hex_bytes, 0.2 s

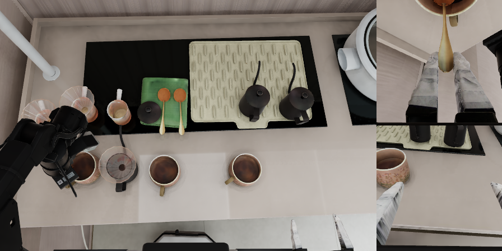R 321 717 -25, -7 17 98, 100 -4 7, 101. L -315 716 97, -29 95 -10, 63 11 -77, 17. Camera 853, 1 95 30, 100 -1 0

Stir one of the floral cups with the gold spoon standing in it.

80080080080080080000083D8877DC800800800FFF
